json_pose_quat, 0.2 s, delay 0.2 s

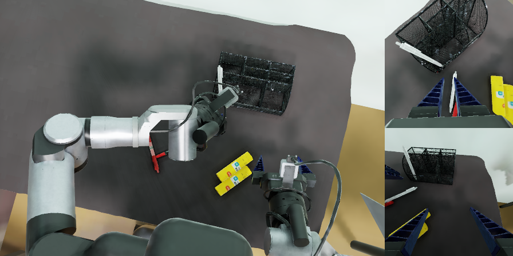R 335 -216 90, 79 14 -60, 18 -98 1, 103. L 434 -14 81, 44 -29 -85, -62 -78 -5, 27. Camera 191 5 1278, 15 3 -99, 22 -98 0
{"right": {"position": [0.335, -0.216, 0.090], "rotation": [0.036, -0.892, -0.080, -0.443], "gripper": 0.103}, "left": {"position": [0.434, -0.014, 0.081], "rotation": [0.065, 0.906, -0.325, 0.264], "gripper": 0.027}}

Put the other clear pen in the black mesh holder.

{"left": {"position": [0.426, -0.020, 0.070], "rotation": [0.048, 0.912, -0.385, 0.135], "gripper": 0.028}}
